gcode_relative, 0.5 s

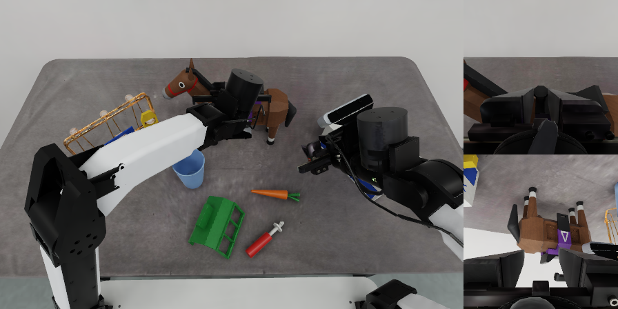R 303 -166 230, 71 32 -63, -41 91 1, 42. L 483 4 216, 90 0 -43, 0 -100 0, 18. Camera -5 8 695, 52 -1 -85, -1 -100 0

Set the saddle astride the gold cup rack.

T1 G91 G1 X-24.4 Y54.0 Z-31.3 A-3.0 B4.5 C12.0 S55.4
T2 G91 G1 X0.1 Y0.0 Z45.5 A0.1 B0.0 C0.0 S0.0
